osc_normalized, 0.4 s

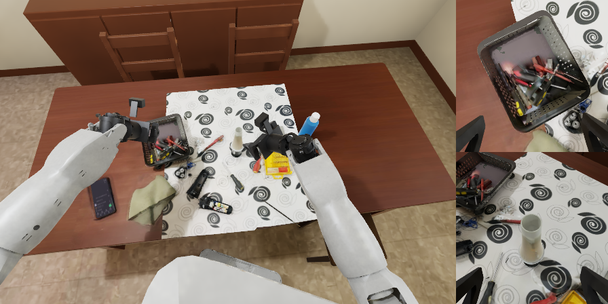R 551 106 226, 35 71 -62, 90 -44 0, 89. L 457 484 230, 49 7 -87, 14 -99 -1, 89. Base. Head 17 63. Camera 139 76 920, 43 13 -89, 30 -95 0

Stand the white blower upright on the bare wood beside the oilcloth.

[0.082, 0.199, -0.266, -0.011, 0.008, -0.002, -0.42, 0.000, 0.000, 0.000, 0.000, 0.000, 0.000, -0.97, 0.000, 0.000, 0.000, 0.000, 0.000]
